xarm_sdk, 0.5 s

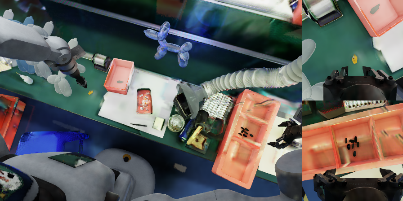R 437 -671 150, 4 10 -99, 94 -35 0, 100. L 400 258 107, 0 0 -100, -49 -87 0, 35. Camera 144 -198 966, 31 11 -94, 33 -95 0
right.set_servo_cartesian([437.3, -671.3, 149.6, 179.8, -5.9, 69.7])
right.set_gripper_position(838)
left.set_servo_cartesian([400.3, 258.1, 106.8, 179.8, -0.1, -29.1])
left.set_gripper_position(295)

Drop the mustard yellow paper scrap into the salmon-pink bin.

right.set_servo_cartesian([437.5, -671.3, 149.5, 179.8, -5.9, 69.7])
right.set_gripper_position(849)
left.set_servo_cartesian([399.5, 257.2, 78.7, 179.7, -0.1, -29.1])
left.set_gripper_position(251)
